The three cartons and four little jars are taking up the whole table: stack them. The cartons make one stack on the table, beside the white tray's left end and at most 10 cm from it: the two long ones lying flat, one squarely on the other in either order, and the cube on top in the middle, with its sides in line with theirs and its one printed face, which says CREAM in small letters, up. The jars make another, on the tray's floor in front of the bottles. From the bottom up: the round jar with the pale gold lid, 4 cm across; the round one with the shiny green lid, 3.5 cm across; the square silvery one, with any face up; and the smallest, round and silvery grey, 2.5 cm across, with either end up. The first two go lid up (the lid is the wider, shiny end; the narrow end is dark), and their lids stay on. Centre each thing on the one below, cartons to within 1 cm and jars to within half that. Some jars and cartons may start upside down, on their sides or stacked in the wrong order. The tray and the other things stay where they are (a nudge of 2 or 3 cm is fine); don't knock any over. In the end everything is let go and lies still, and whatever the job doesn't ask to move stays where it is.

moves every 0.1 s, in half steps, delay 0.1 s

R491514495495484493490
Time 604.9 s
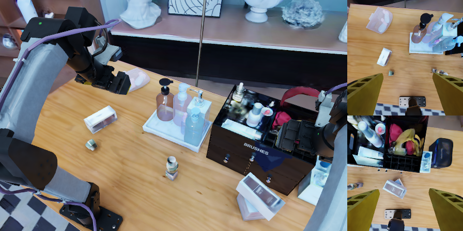C546 R578604323518589541592500460093 L454601379521587544592498460093

R483530490491470489490
R476548489486444473494
R471550493488422457500
R466552493488408451500
R466556493485402450500
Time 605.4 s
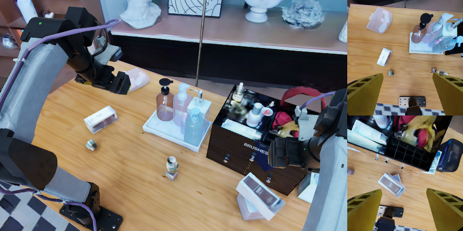C546 R572615320514592537598491485083 L454601379521587544592498460093

R463562494482402453500
R458568494481400456500
R470578495481416465500
R483584496480432474500
R498572501481458486500
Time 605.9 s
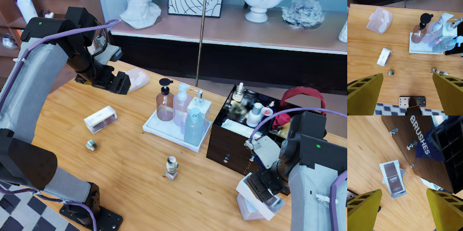C546 R563632316513594531586474543083 L454601379521587544592498460093

R504558505482474494500
R496534502486486502500
R485524491488492507500
R484510487492494508500
R486508487493494505500
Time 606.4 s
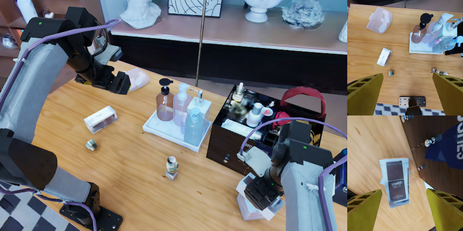C546 R563641316511597523580478556083 L454601379521587544592498460093

R486508487493494505500
R486508487493494505500
R486508487493496505500
R486506488493496505500
R486506488493496505500
R486506488493496505500
R486506488493496505500
R486506488493496505500
R488506488493496505500
R491506489495496504500
R492506491495496504500
R492504492
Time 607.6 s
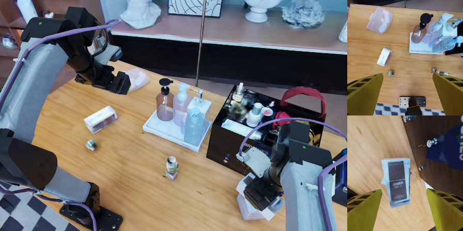C546 R563641316510597523579478557083 L454601379521587544592498460093

R492504492
R492504492
R493504494
R493504494
R493504494
R493504494
R493504494
R493504494
R493504494
R496502495
R497502497
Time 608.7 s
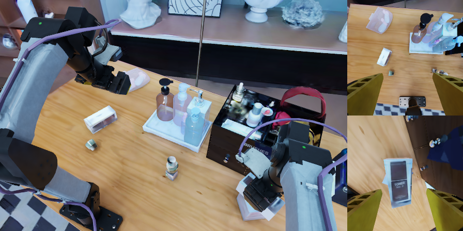C546 R562642315509597522579480558083 L454601379521587544592498460093

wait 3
R499506498
R497512499496500502500
R497524499489498505500
R498532501485498506500
R498542501480500509500
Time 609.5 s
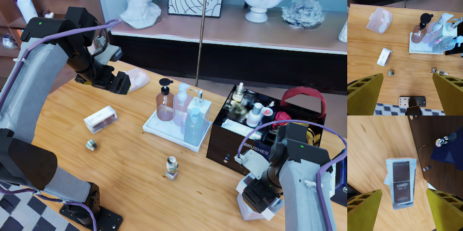C546 R561645315506598516579485560083 L454601379521587544592498460093

R497546499478500509500
R497540499480500509500
R498536496482500508500
R499522498489500505500
R500512500494500502500
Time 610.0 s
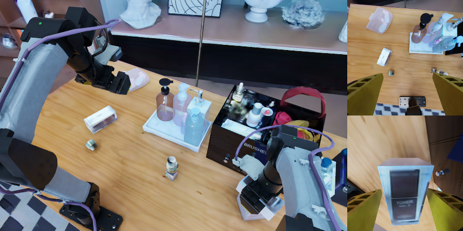C546 R561653314500600502579499561083 L454601379521587544592498460093

R500504500498500501493
R500502500500500500493
R500502500500500500487
R501502502500500500490
R501502502500500500460
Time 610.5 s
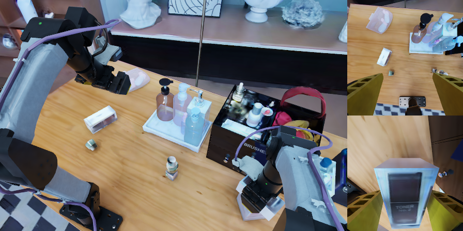C546 R561654314500600501579500561070 L454601379521587544592498460093

R501500502500500500460
R501500502500500500460
R503500501500500500460
R503500501500500500460
R501476502513500495490
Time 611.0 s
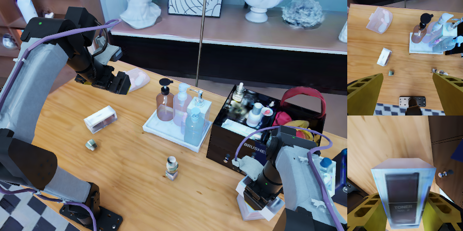C546 R561654314500600501579500561050 L454601379521587544592498460093

R502450504526500489490
R479428496522504491490
R454416489512506493490
R416430497503510497490
R395442508504516494490
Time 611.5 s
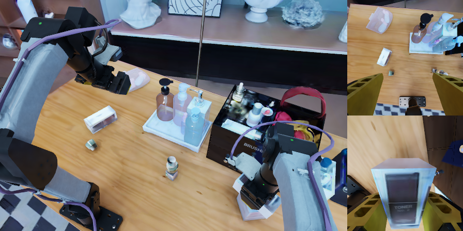C546 R553645314502600508576493565050 L454601379521587544592498460093

R380474540518524497490
R379498569533532501490
R406528592535538507490
R431556610531540513490
R462562620524532516490
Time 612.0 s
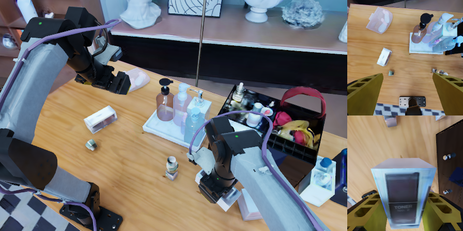C546 R528647319499599512576493564050 L454601379521587544592498460093

R478548631525522518490
R487542608521514515490
R494544579515512511490
R500540552509510505490
R503542533501508502490
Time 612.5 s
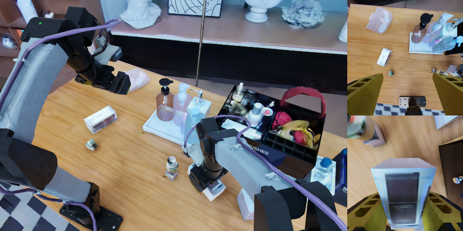C546 R524661331495599512582497558050 L454601379521587544592498460093

R512526517497510499490
R518512507498512494490
R519500509503512497490
R518496512505512496490
R516496513505512496490
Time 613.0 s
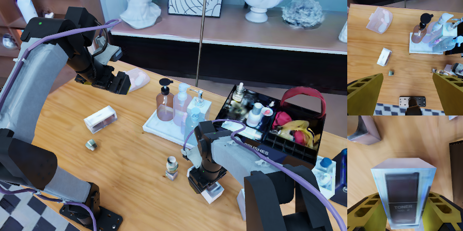C546 R524666331496600507582499557050 L454601379521587544592498460093

R516496513505512496490
R516496513505510496490
R514496513505510496490
R514496513506510498490
R514496513506510498490
R514496513505510496490
R516496513505510496490
R516496513505510496490
R516496513505510496490
R514496513505510496490
R514496513505510496490
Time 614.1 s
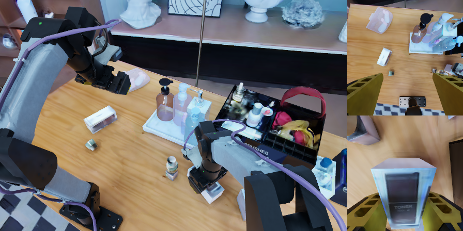C546 R524666331496600507583499556050 L454601379521587544592498460093

R512496512506508498490
R512496512506508498490
R512496512506506498490
R512496512506506498490
R512496512506506498490
R512496512506506498490
R512496512506506498490
R509496511506506498490
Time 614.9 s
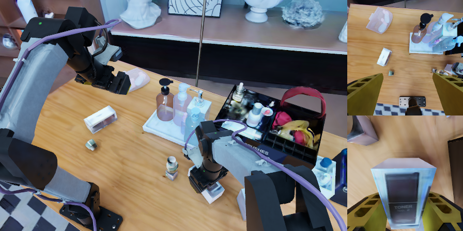C546 R525666331496600507584499555050 L454601379521587544592498460093

R507496510506504498490
R503498507
R503498507
R501496508
R503508501497500499490
R502518495493500499490
R501526493488500498490
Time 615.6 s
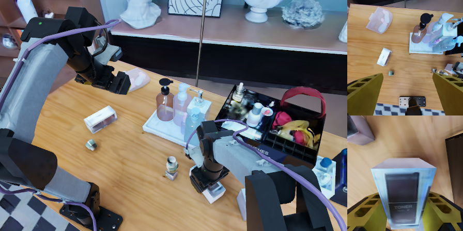C546 R526667332497600507584499554050 L454601379521587544592498460093

R501530491488500497490
R501524493490500498490
R501516497493500499490
R500512500
R500510500
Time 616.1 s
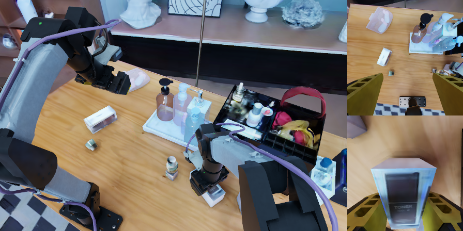C546 R526671330498600500585501553050 L454601379521587544592498460093

R499506503498500501522
R499504503500500500522
R499504503500500500520
R499504503
R499504503
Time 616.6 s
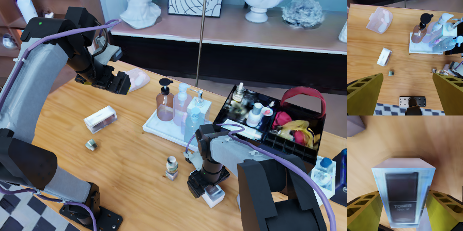C546 R526671330498600500585502553071 L454601379521587544592498460093

R499504503
R499472503 L521512487500516504488
R500438500 L539524475501534508488
R503396497504506500500 L573540462506558515494
R507364491510514502500 L592542456518572516500
R528350453515530505523 L603544450522580517500
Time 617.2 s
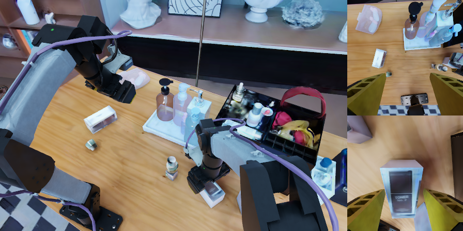C546 R526662332498600504586500552071 L465609373527589536580501440082

R548352419516544506523 L600546449523580518500
R566360409519552505511 L598550450520580517500
R570366420522552506500 L600554449520582516500
R572370444525550507500 L601554446519582514500
R571368461528548505500 L603554445520584511500
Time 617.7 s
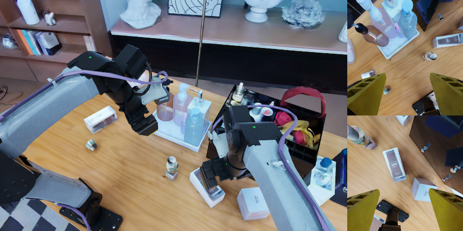C546 R537637323498597522597496525093 L484620360534591525540510409082

R567366474531542506500 L607556446517586510500
R563364480533536506500 L610562447515588509500
R567364484534534503500 L615564443514590507500
R566366487535532500500 L617562437513592505500
R566368487534530499500 L621560431510594502500
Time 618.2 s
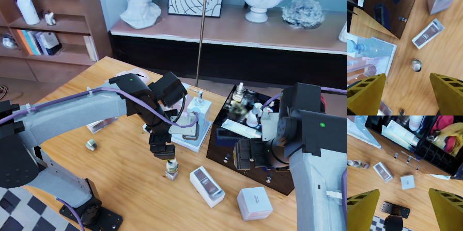C546 R555610322509590543599495491093 L504633346536592511483518403082

R565372490533530497500 L624560428506594499500
R560388492530526498500 L621558431506594498500
R551400491530524498500 L621548438508594492500
R534422492525518498500 L595548453506580493500
R522436495523514497500 L566554466503568497500
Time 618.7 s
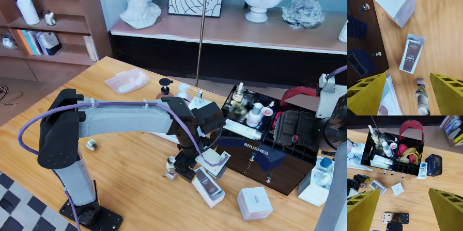C546 R572588320525579556593495465093 L524649333531595495433518428082

R513454501517506493500 L536554478499546503500
R513462505513504490500 L525552483494528507500
R508470508511500491500 L509532485495516509500
R507470506511500491500 L495516489496508510500
R504468505511500491500 L493500490496506506500
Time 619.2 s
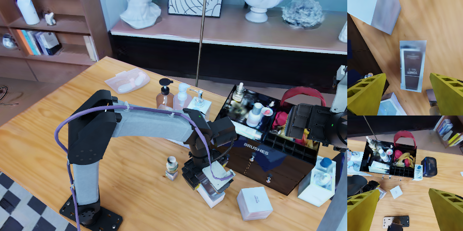C546 R575584320529576558592495460093 L528660331524596489419514444082

R504468505511500491500 L495498489498504505500
R502468506511500491500 L495498489498504505500
R502470506511498491500 L495498489498504505500
R502472506511500491500 L495498489498504505500
R502472506511498491500 L496498491498504505500
R502472506511500491500 L496498491498504505500
R502472506511498491500 L496498491498504505500
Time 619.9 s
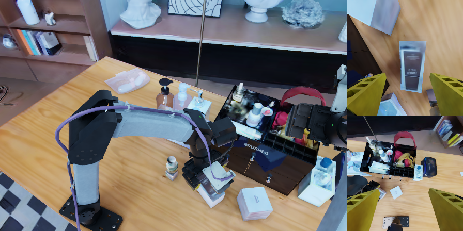C546 R575583320529576559592495460093 L529660331524596489418514444082

R502472506511500491500 L494500492496504506500
R502472506511500491500 L492502492496504506500
R502472506511500491500 L492502491496502506500
R502472506511500491500 L492504491496502506500
R502472506511500491500 L492504491496502506500
R502472506509500492500 L492504491496502506500
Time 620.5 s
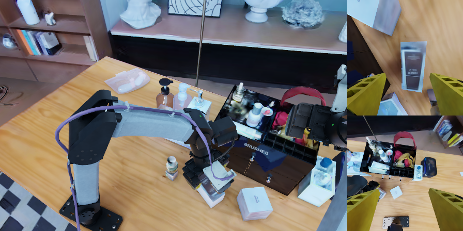C546 R575583320530575559591495460093 L529659331524596489418514444082

R502476504510500493500 L492504491496502506500
R501480502507500495500 L492504491496502506500
R500488500506498498500 L492504492496502506500
R497488499 L497502493
R498490501 L498502494
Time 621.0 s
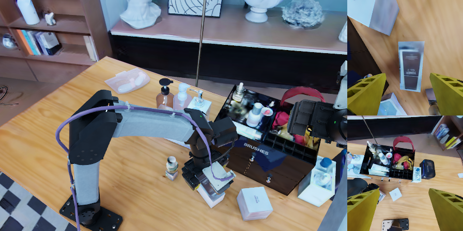C546 R576581321532573560591494459093 L528660331522597488418512444082

R498490501 L500500496
R497490499 L500500496
R498490501
R497490499
R497490499
R498490501
R498490501 L503504497
R497490499 L503506497501502502500
R497490499 L504518494498502505500
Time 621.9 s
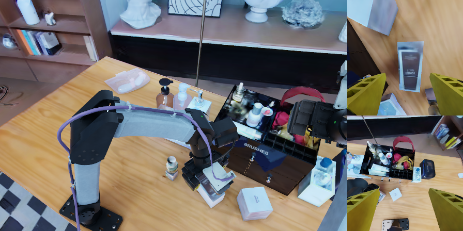C546 R576581321532573560591494459093 L528660330521597488417511445082

R498490501 L505528491497502508500
R498490501 L501542493497502512500
R497490499 L499548494497502512500
R498490501 L500542496497502512500
R497490499 L501536497498500510500
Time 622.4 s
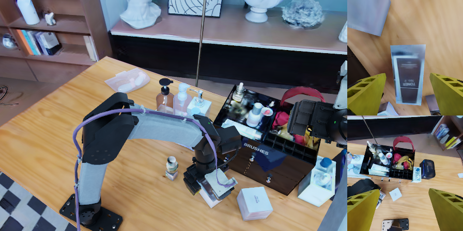C546 R576581321532573560591494459093 L528667329514598485416504446082

R498490501 L504522498
R498490501 L500512500
R498490501 L501504502500500500493
R497490499 L501504502500500500493
R497490499 L501504502500500500486
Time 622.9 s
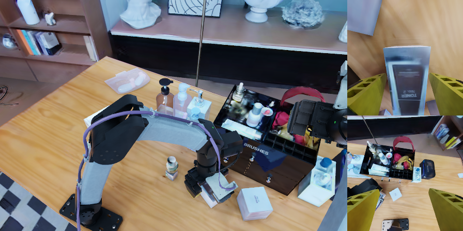C546 R576581321532573560591494459093 L528671328510598484416500446078

R497490499 L499504503500500500490
R497490499 L499504503500500500460
R497490499 L499502503500500500460
R497490499 L499502503500500500460
R497490499 L499502503500500500460
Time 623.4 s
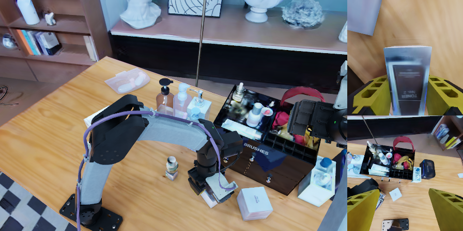C546 R576581321532573561591494459093 L528671328510598484416500446050

R497492499 L499502503500500500460
R497494499 L501468502502492495490
R498496501 L500434500502484490490
L485388500507460495490
L471340499511436500490
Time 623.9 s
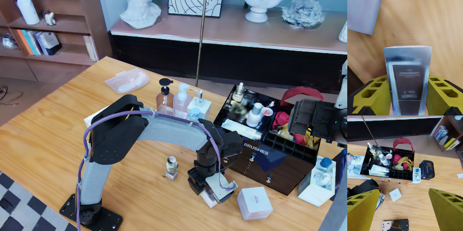C546 R576580321533572561591494459093 L528670328510598484417499444050

L459314506512420497490
L445316513510410498490
L410352529507404501490
L389378545506400504490
L368412567506402504490
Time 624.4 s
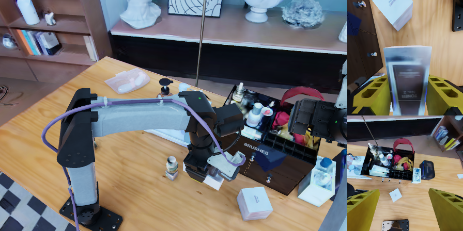C546 R576580321532572562591494459093 L523640328518598494449504414050

L356430590506404499490
L351458598506412498490
L348484597504420498490
L364500599505432496490
L380506605507440491490
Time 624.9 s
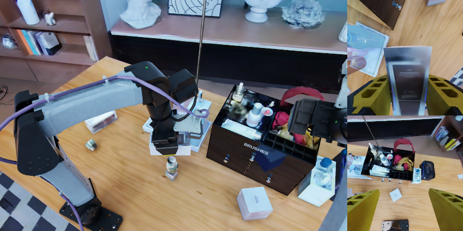C546 R576580321532572562591494460093 L497630346519598504502503400050

L394510619513446484490
L409510628517450478490
L416514634520454476490
L419516637521454478490
L424526643518450481490
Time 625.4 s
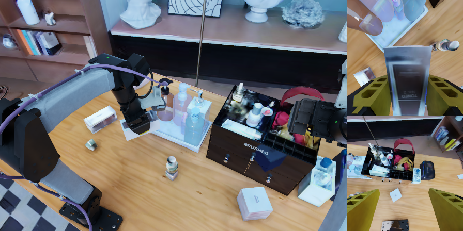C546 R576580321532572562591494460093 L471634372520597515547504412050

L430540652513446486490
L443546663512444488490
L452538674518440490490
L471528688527436493490
L479526691530432498490
